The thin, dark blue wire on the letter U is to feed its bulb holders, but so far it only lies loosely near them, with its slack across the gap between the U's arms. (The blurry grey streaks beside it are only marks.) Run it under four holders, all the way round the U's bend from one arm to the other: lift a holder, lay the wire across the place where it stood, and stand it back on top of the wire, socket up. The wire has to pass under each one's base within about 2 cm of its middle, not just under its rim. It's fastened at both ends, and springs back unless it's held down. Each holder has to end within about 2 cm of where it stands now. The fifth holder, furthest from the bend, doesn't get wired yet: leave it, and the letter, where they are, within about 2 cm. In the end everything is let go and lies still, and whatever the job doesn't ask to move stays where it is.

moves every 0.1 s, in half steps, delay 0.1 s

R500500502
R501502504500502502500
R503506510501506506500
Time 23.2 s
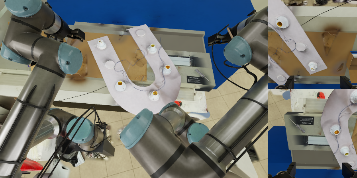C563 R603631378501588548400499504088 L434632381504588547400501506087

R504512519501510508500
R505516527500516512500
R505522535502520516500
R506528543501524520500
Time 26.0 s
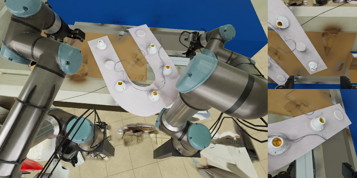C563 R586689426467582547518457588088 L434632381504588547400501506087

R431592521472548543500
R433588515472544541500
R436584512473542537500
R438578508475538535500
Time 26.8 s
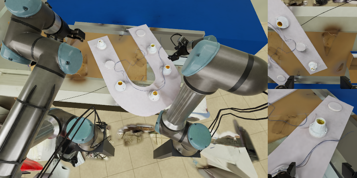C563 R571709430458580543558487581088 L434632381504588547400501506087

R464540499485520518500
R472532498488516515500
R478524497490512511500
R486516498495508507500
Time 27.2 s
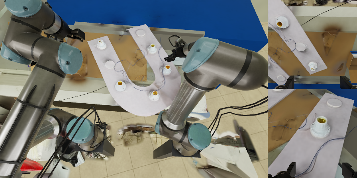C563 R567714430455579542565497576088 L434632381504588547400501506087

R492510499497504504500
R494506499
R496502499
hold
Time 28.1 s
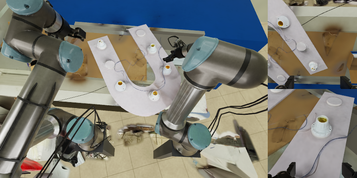C563 R565715429454579542567500574088 L435631383504589546400502505087

L596484599476488483500
L617488622470484480500
L638498643465480477500
L658512662461478477500
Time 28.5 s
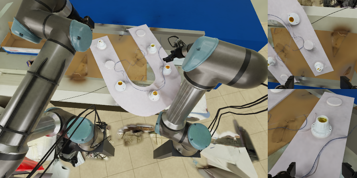C563 R565715429454579542567500574088 L445629393508592538400509500087

L676532677457474476500
L641532640466480481500
L652550645464478483500
L663572653460476483500
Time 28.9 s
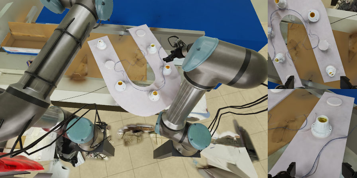C563 R565715429454579542567500574088 L464632413514596524402517488087

L686600666454472484500
L650586633461476487500
L662610635459474489500
L668632633457472490500
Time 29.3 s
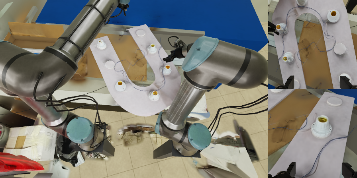C563 R565715429454579542567500574088 L483641431519598509405521475087

L633610605465478491500
L645636608463474493500
L651658605458472494500
L662686604454468496500
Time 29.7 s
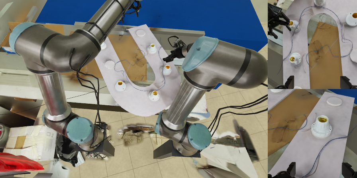C563 R565715429454579542567500574088 L501655445522597496409519462087

L629652580464476497500
L626664569464474497500
L619668560464476499500
L618678552464474501500
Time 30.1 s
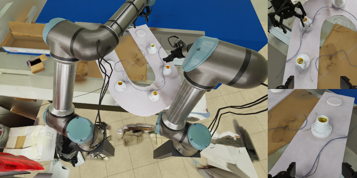C563 R565715429454579542567500574088 L518675456525595483415513449087

L611678545464476501500
L598664533467478502500
L580640523473482503500
L559604514480486501500
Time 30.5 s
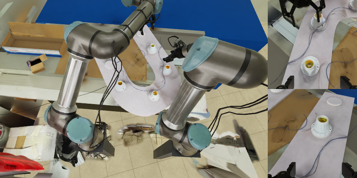C563 R565715429454579542567500574088 L531695462527592471420505440087

L537568509488492500500
L522540505492496501500
L512520502
L506510501
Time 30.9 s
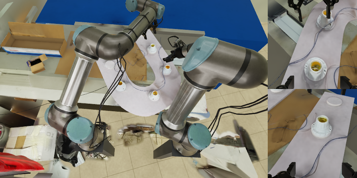C563 R565715429454579542567500574088 L536705463528590467423500436087

L504506501
L502504500
hold
hold
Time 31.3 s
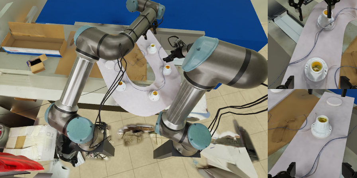C563 R565715429454579542567500574088 L537706463528590466423500436087

hold
hold
hold
R493508507500512500460 L503506496502500500478
R488516513500524500460 L505514493502500500478
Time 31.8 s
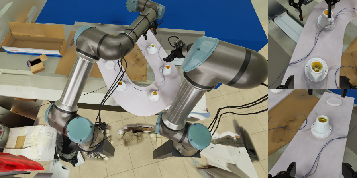C563 R565715430455579542567500574088 L537706463528590466423499436087

R486518512498526500460 L505514493502500500478
R480526513498532500490 L505514491
R478530515498538502460 L505516491500498500485
R480526513498532502460 L503514490
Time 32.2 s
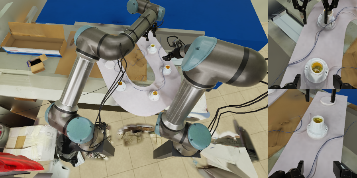C563 R564716431460579546575499566054 L538709462528590466423500436065

R478528515500536502471 L505516491
R476528517500536500470 L506516489
R478526513500532500480 L505514491
R478526513498532500494 L505514491
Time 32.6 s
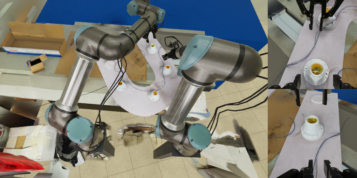C563 R562719434467579552584500554022 L538711461528590466424499435065

R478526513498532500500 L505514491
R480526513498532502500 L505514491
R485526510500524502500 L507516491
R489524509500516502500 L507516491
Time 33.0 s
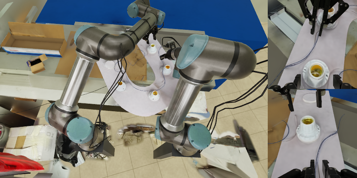C563 R559722435474579556591500543018 L539714460528590466424499435065

R491524505500510500500 L507518493
R494522503 L507516493
R496522501 L505516493
R496520501 L505514493
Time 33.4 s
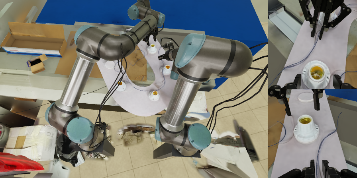C563 R558724436477579557593500537018 L540716459528590466424499435065

R496518501 L505512493
R496516501 L505510495
R496516501 L505508495
R496514501 L504508497
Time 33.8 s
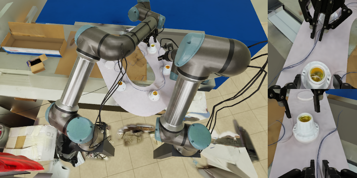C563 R558726437477579557593500537018 L540718458528590466424499435065

R498514502 L504506497
R498512500 L503506496
R498512500 L503506496
R498510500 L503506496
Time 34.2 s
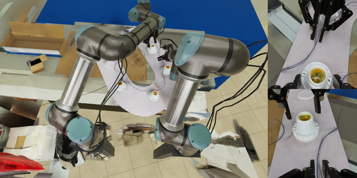C563 R558727437477579557593500537018 L541720458528590466424499435065

R498510500 L503504496
R498510500 L503504496
R496510499 L503504496
R496510499 L502504498
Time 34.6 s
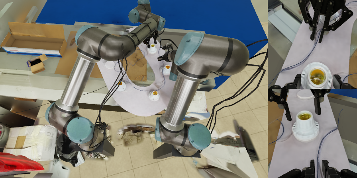C563 R558728437477579557593500537018 L541721457528590466424499435065

R496510499 L502502498
R498510500 L502502498
R498510500 L502504498
R498510500 L503504496
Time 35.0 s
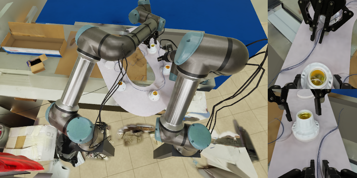C563 R558729437477579557593500537018 L542721457528590466424499435065

R498510500 L502504498
R498508500 L500502498
R498506500
R498506500
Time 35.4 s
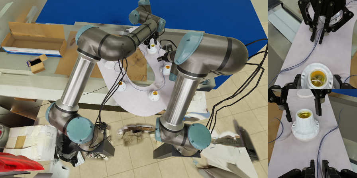C563 R558729437477579557593500537018 L542722457528590466424499435065

R498504500
R498504500
hold
L500496500
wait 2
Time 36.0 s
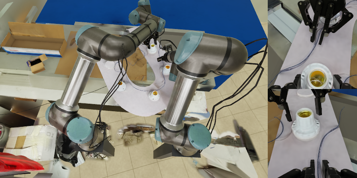C563 R558730437477579557593500537018 L542722457528590466424499435065

hold
hold
hold
R500500500
R500502500
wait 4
R500502500
R500504500
R500504500
hold
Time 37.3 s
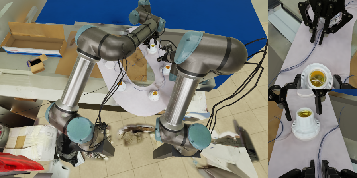C563 R558730437477579557593500537018 L542722457528590466424499435065

hold
hold
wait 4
L500500500500500500460
R498502498 L500500500500500500460
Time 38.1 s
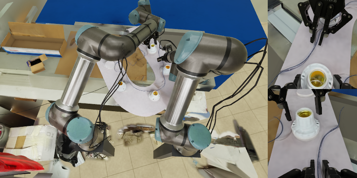C563 R558730437477579557593500537018 L542722457528590466424499435065

R498502498498500500482 L500500500500500500460
R498502498498500500482
R498502498498500500482 L500500500500500500460
L500500500500500500460
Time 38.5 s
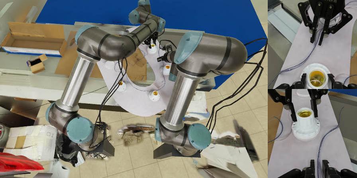C563 R558730437477579557593500537013 L542722457528590466424499435043

R503496496500500500494 L500500500500500500460
R502496498 L500500500500500500460
R500492498500504500500 L500490502
R498488500500506500500 L499478504
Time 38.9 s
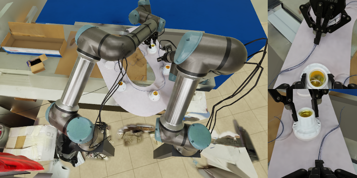C563 R557730437477579557593500537001 L542722457528590466424499435043

R494484501500510500500 L499466506
R492480501500512500500 L499456508
R490478503500514500500 L499452510
R492476503500514500500 L497448510
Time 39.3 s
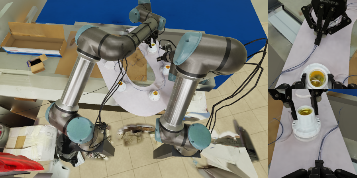C563 R557729437479579557594500534001 L542719457528590466424499435043

R494480503500510500500 L497456508
R485478506502510500500 L496462512
R479476509502512500500 L496470514
R470472510502512500500 L496474518
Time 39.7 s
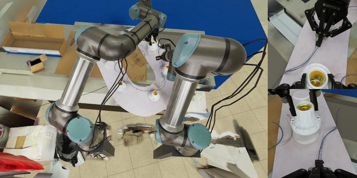C563 R556727437482579558596500529001 L542714458528590466424499435043

R466470514502514500500 L495480520
R464468513500514500500 L495484520
R462468513500514500500 L495484522
R462468513500516500500 L495484522
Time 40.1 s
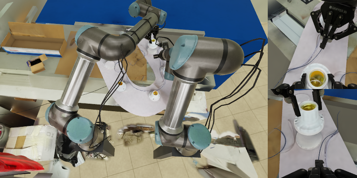C563 R552724439485579559597500524001 L541711460528590466424499435043

R462468513500514500500 L493486521
R462476513500518500500 L494490515
R462484513502518500500 L496492512
R462492513502520500500 L497496506
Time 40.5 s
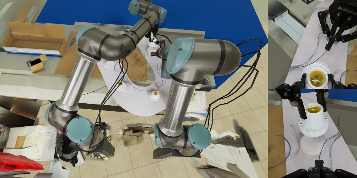C563 R547721440489579560599500517001 L541710462528590466424499435043

R468498512502516500500 L497498504
R470502510500516500500
R472504510500514500500
R473504508500514500500
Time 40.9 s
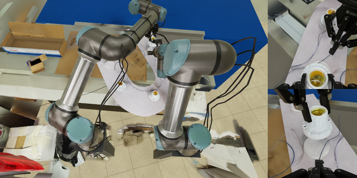C563 R543721442494579561600500510001 L541709463528590466424499435043

R475504509500514500500
R477504507500514500500
R481504506500510500500
R485506504500510500500
